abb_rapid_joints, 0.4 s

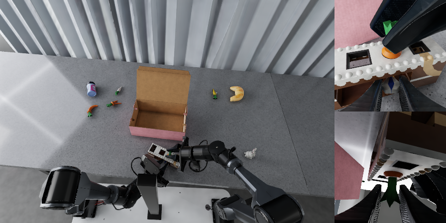R joints 24 74 -33 70 44 69, 191 -53 78, 19 77 -60, -98 17 -9, 20. L joints -87 98 -26 -58 -52 18, 166 -33 27, 73 -57 -38, -62 -78 0, 20. Camera -100 -31 834, 56 -1 -83, 3 -100 3
T_ROB_R: MoveAbsJ [23.7,73.6,-32.6,70.3,44.1,69.3], vmax, fine, tool0;
T_ROB_R: g_MoveTo 20.5;
T_ROB_L: MoveAbsJ [-87.0,97.6,-25.7,-57.8,-52.0,17.9], vmax, fine, tool0;
T_ROB_L: g_MoveTo 19.7;

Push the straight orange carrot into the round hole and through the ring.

T_ROB_R: MoveAbsJ [23.4,74.2,-31.5,69.7,43.4,69.5], vmax, fine, tool0;
T_ROB_R: g_MoveTo 0.0;
T_ROB_L: MoveAbsJ [-86.5,93.6,-27.9,-61.2,-48.1,23.7], vmax, fine, tool0;
T_ROB_L: g_MoveTo 0.0;
